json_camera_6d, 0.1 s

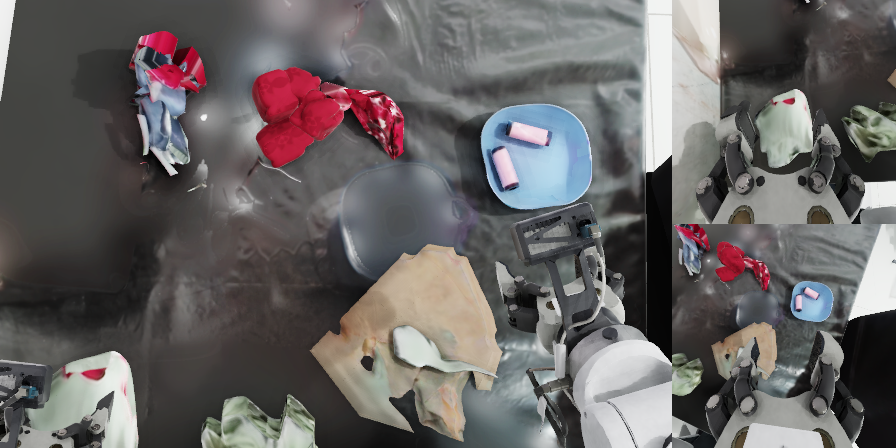R 196 33 978, -23 -55 81, 95 -29 7, 73. L -273 175 1020, 7 -53 84, 100 9 -3, 78. Camera 1129, 0 -23 -97
{"right": {"position": [0.196, 0.033, 0.978], "rotation": [-0.197, -0.785, -0.588, 0.954, -0.292, 0.071], "gripper": 0.073}, "left": {"position": [-0.273, 0.175, 1.020], "rotation": [0.062, -0.843, -0.535, 0.996, 0.089, -0.025], "gripper": 0.078}}

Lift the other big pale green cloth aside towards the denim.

{"right": {"position": [0.196, 0.033, 0.978], "rotation": [-0.196, -0.785, -0.588, 0.954, -0.292, 0.072], "gripper": 0.072}, "left": {"position": [-0.274, 0.176, 1.045], "rotation": [0.087, -0.880, -0.467, 0.993, 0.115, -0.032], "gripper": 0.119}}
